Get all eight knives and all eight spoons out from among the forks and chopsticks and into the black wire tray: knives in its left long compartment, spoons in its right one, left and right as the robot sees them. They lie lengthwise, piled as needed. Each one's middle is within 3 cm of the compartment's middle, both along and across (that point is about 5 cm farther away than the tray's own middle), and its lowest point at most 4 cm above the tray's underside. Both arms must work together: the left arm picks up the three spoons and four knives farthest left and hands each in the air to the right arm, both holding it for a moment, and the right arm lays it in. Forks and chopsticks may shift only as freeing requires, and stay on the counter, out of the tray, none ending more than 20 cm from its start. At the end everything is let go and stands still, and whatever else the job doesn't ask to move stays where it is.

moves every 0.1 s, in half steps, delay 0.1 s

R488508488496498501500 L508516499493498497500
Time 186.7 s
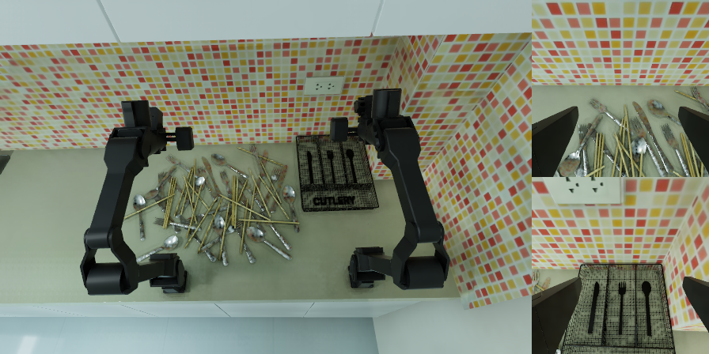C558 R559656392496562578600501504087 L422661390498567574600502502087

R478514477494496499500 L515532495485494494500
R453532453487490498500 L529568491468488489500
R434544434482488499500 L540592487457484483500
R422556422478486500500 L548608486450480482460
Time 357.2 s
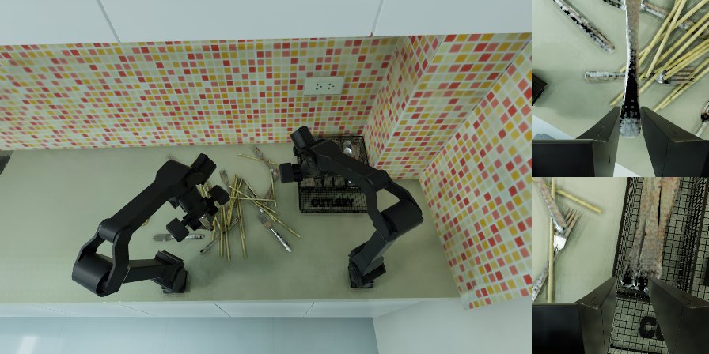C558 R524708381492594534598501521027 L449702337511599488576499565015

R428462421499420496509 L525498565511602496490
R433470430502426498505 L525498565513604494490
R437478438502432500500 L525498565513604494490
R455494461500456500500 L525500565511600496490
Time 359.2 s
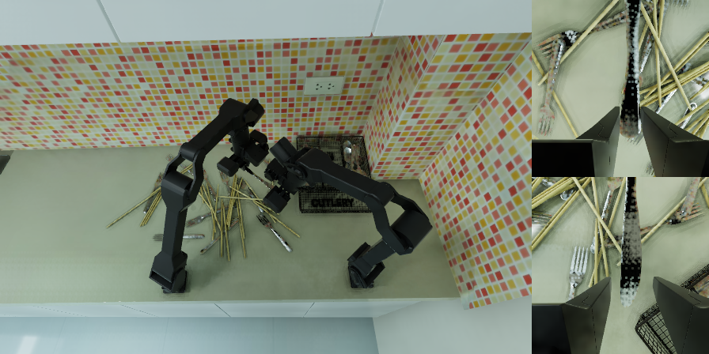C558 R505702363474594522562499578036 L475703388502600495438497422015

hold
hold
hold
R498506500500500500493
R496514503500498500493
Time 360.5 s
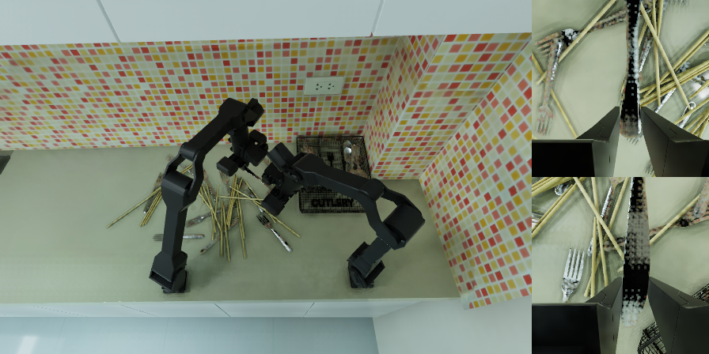C558 R503709364473594521560499580017 L474703388502600494438496421015

R500500500500500500484
R500500500500500500484
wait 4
L500500502502500500518
L500500500502500500518
L500500500500500500515
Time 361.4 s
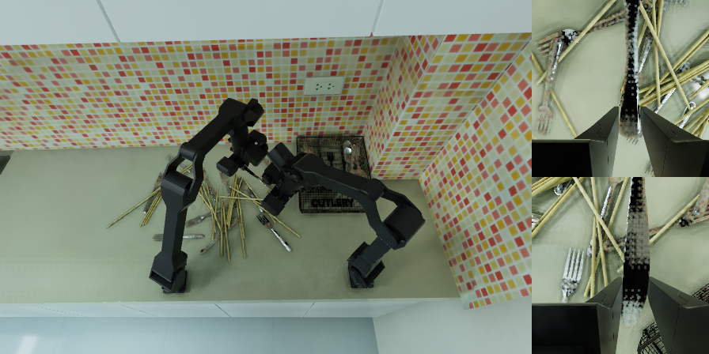C558 R503709364473594521560499580017 L474703388502600494438497421026

hold
hold
hold
hold
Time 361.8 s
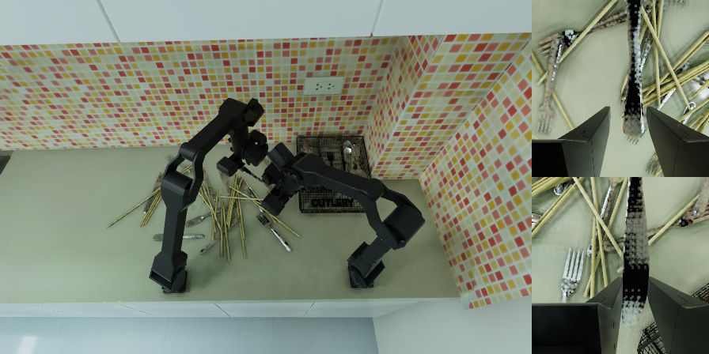C558 R503709364473594521560499580017 L474703388502600494438497422031

L496492503
L493482505
R514498510498512498490 L477466506502500500518
R526498522496524499490 L462456504504500497518
R554496545491550497490 L436460493504500497509
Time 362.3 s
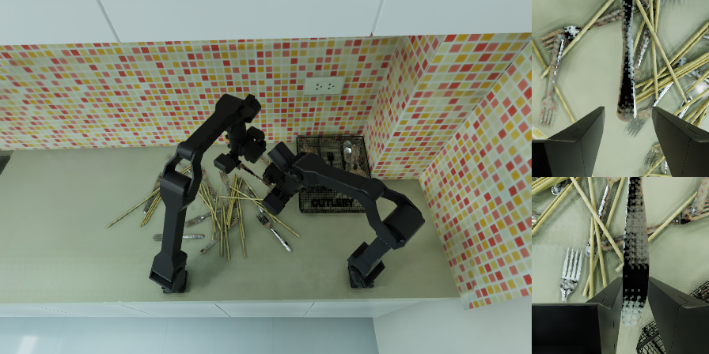C558 R505709365474594521564500577017 L471698389502600495438497422047

R576496562487570494490 L415468480
R589502572485584493490 L408476471
R592510576487586494490 L408480471498500502500
R583522569491578495490 L431484477
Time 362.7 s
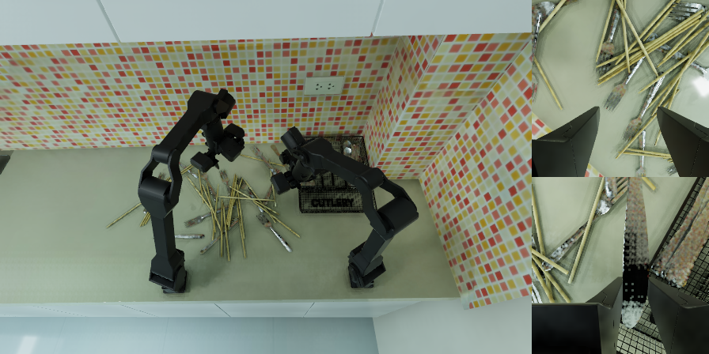C558 R520709378490597522593501538017 L455692385503600496438499421049

R573530559493566495490 L453490484
R545542535495540495490 L481496493
R524548520498522498490 L493500497
R507548507500506500490
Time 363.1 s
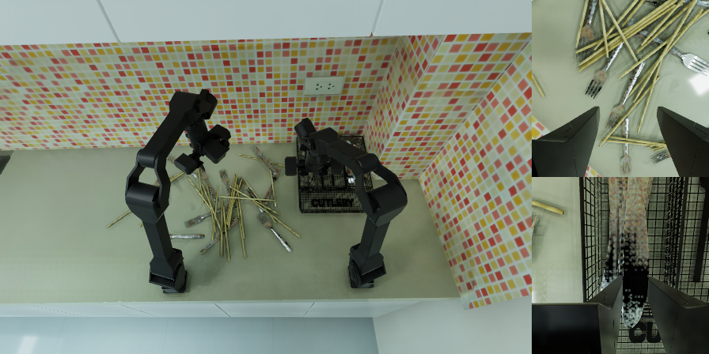C558 R532716387502598520600498500016 L447690382503600495438498421049

R502542502
R500528500
R500518500
R500508500500500500514
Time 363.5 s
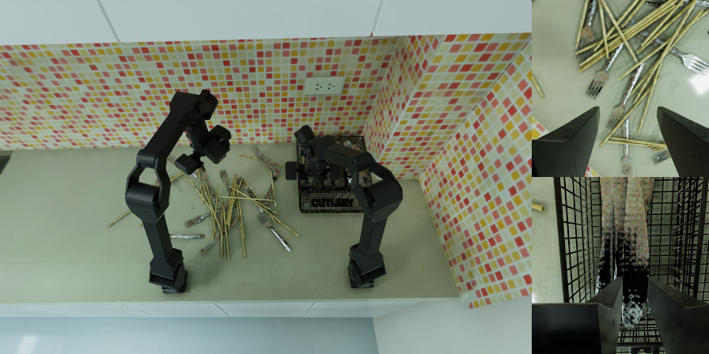C558 R533723388502598520600498498016 L447690382503600495438498422049

R500504500500500500512
R500502498498500498511
R500500500500500500495
hold
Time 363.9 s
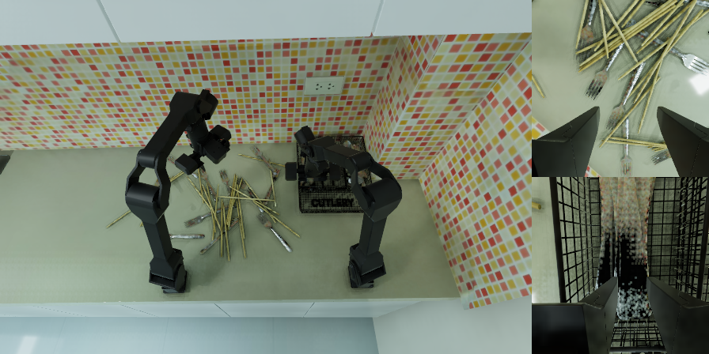C558 R533724388502598520600498498026 L447690382503600495438498422049

hold
hold
hold
R498490500
R498480500
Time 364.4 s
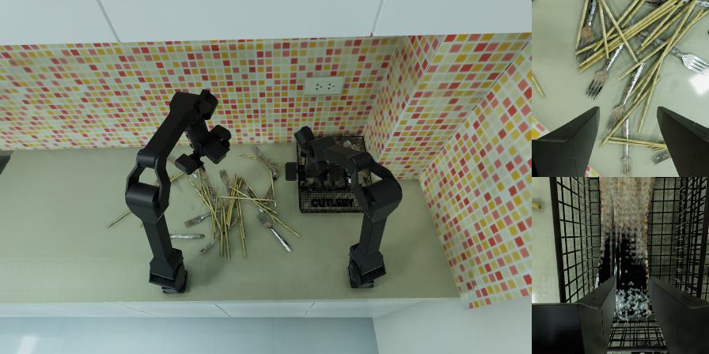C558 R533724388502598520600498498027 L447690382503600495438498422049

R493454495
R488434488
R480426465500500500523
R476428445500500498523
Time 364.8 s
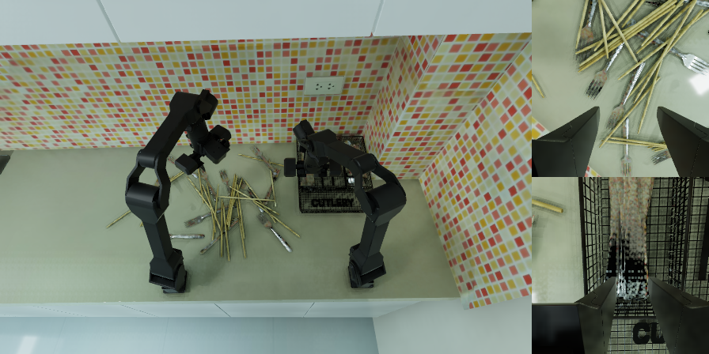C558 R531714386502598520600498498033 L447690382503600495438498422049

R476434431500500498511
R479440424
R486458440
R491472461
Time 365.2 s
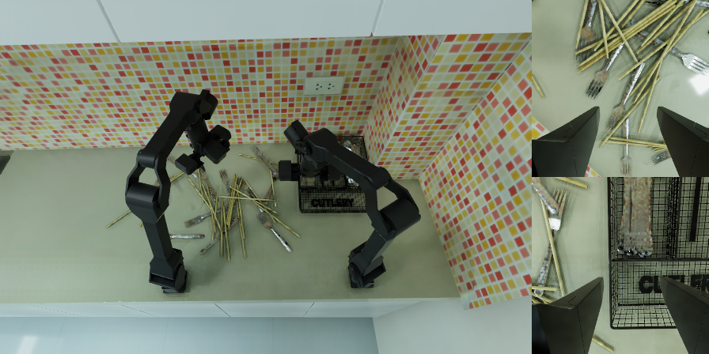C558 R526701373503598520600498498049 L447690382503600495438498422049

R497488484
R499496494
hold
hold
